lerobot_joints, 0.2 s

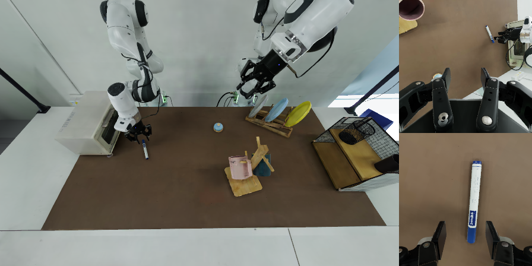R joints 7 1 -3 -134 4 140 -22, 524 -345 80, 7 5 -100, 41 -91 -2, 50. L joints -9 -5 -3 -96 -33 99 4, 529 152 429, 5 -55 -83, -22 -82 53, 50. Camera 1009 -38 799, -60 2 -80, 2 100 1
{"right_j1.pos": 7.4, "right_j2.pos": 1.3, "right_j3.pos": -2.7, "right_j4.pos": -134.2, "right_j5.pos": 4.4, "right_j6.pos": 139.6, "right_j7.pos": -22.2, "right_grip.pos": 57, "left_j1.pos": -9.1, "left_j2.pos": -4.7, "left_j3.pos": -3.2, "left_j4.pos": -96.1, "left_j5.pos": -33.4, "left_j6.pos": 98.7, "left_j7.pos": 4.3, "left_grip.pos": 57}

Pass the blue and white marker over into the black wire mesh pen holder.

{"right_j1.pos": 7.4, "right_j2.pos": 5.5, "right_j3.pos": -3.1, "right_j4.pos": -131.4, "right_j5.pos": 2.1, "right_j6.pos": 138.1, "right_j7.pos": -19.0, "right_grip.pos": 57, "left_j1.pos": -9.1, "left_j2.pos": -4.7, "left_j3.pos": -3.2, "left_j4.pos": -96.1, "left_j5.pos": -33.4, "left_j6.pos": 98.7, "left_j7.pos": 4.3, "left_grip.pos": 58}
